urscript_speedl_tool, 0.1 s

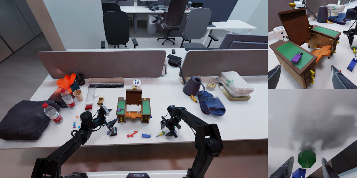R 231 835 360, -30 95 -13, 42 0 -91, 46. L -128 682 415, 77 21 61, 62 2 -79, 83. Camera 865, 1 72 69, 100 -1 0

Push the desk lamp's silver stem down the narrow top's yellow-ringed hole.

speedl(in_tool([0.003, 0.006, 0.026, 0.00, 0.00, 0.00]), a=5) # right
rq_move(120) # right
speedl(in_tool([0.000, 0.000, 0.000, 0.00, 0.00, 0.00]), a=5) # left
rq_move(16) # left
